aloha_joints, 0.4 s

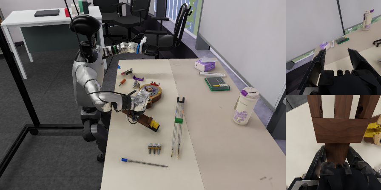R joints -61 -72 63 13 6 -50 78, 234 -177 56, -19 26 -95, 47 87 15, 44. L joints -7 61 15 -4 -40 13 -15, 367 307 200, 99 -15 -8, -17 -93 -33, 57. Camera 257 -963 768, 1 81 -59, 100 -2 0
[-0.128, 1.070, 0.256, -0.065, -0.706, 0.230, -0.266, 0.71, -1.071, -1.261, 1.101, 0.232, 0.097, -0.868, 1.364, 0.54]

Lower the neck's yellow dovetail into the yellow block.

[-0.155, 1.091, 0.245, 0.066, -0.673, -0.041, -0.627, 0.72, -1.150, -1.253, 1.151, 0.331, 0.467, -0.937, 1.350, 0.35]
